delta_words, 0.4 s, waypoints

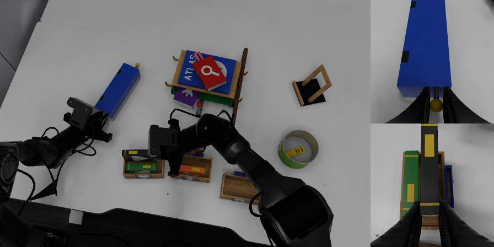R -75 840 264, -63 78 -1, -1 1 100, 15. L -241 890 392, 36 62 70, 89 0 -45, 12. Camera 944, 0 92 38, 100 0 0

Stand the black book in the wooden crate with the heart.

R right 1 down 19 away 2 tipaway 0 close 15 L left 13 up 16 away 6 tipnear 1 close 12
